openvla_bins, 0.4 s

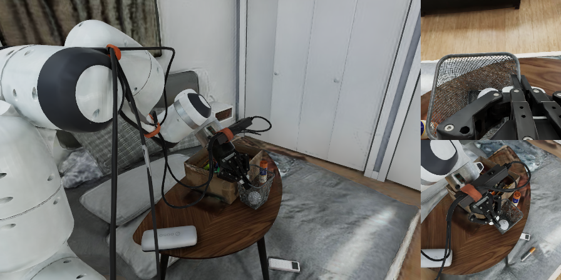R 114 139 760, 58 81 -9, -71 45 -54, 5. Camera 586, -5 -89 -46

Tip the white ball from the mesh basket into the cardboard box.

121 57 114 154 107 152 0
